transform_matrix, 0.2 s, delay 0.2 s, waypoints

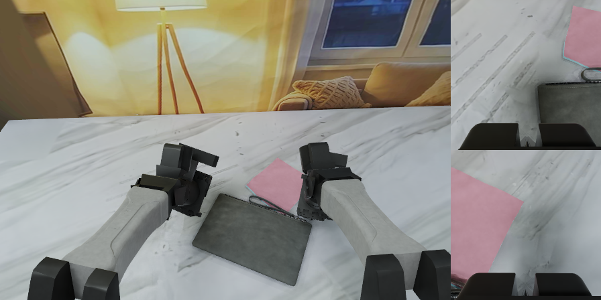R 540 -214 18, 48 -20 -85, -34 -94 3, 0. L 565 69 33, 58 -29 -76, -46 -89 0, 0. Camera 102 -7 696, 71 0 -70, -2 -100 -2
right matrix: 0.806 -0.339 0.484 0.540 -0.277 -0.940 -0.198 -0.214 0.522 0.025 -0.852 0.018; gripper: 0.000
left matrix: 0.676 -0.460 0.576 0.565 -0.353 -0.888 -0.295 0.069 0.647 -0.004 -0.762 0.033; gripper: 0.000

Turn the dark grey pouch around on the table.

right matrix: 0.785 -0.346 0.515 0.544 -0.281 -0.938 -0.201 -0.212 0.553 0.013 -0.833 0.012
left matrix: 0.674 -0.461 0.577 0.563 -0.348 -0.887 -0.302 0.065 0.651 0.002 -0.759 0.007
